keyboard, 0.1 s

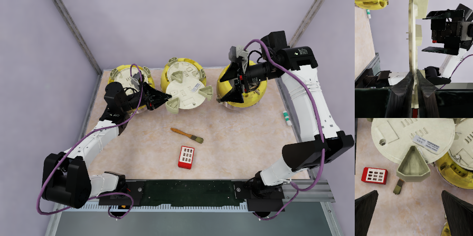R 146 504 409, -90 43 9, 10 0 100, 87. L -56 541 408, 91 1 41, 1 -100 0, 4. Camera 852, -3 87 50, 100 4 0

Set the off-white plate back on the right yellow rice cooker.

L> x4
